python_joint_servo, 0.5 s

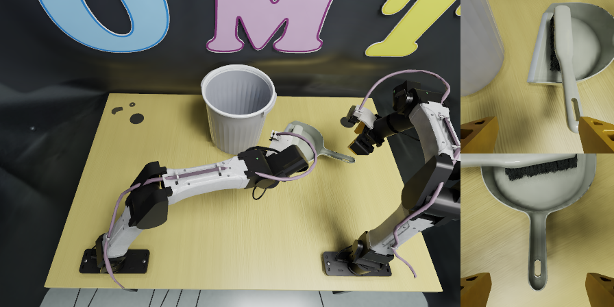R joints -13 99 91 -74 -26 -71, 350 -379 186, 22 40 -89, 86 -51 -1, 70. L joints -70 127 115 -43 -35 -38, 279 -114 171, 70 -24 -67, -34 -94 -1, 60. Camera -153 35 882, 53 -1 -85, 1 -100 2
right.servo_j([-0.234, 1.724, 1.581, -1.292, -0.447, -1.238])
right.gripper.move(0.070)
left.servo_j([-1.222, 2.209, 2.005, -0.756, -0.610, -0.671])
left.gripper.move(0.060)

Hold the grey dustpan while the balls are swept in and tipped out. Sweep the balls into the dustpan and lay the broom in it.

finish()
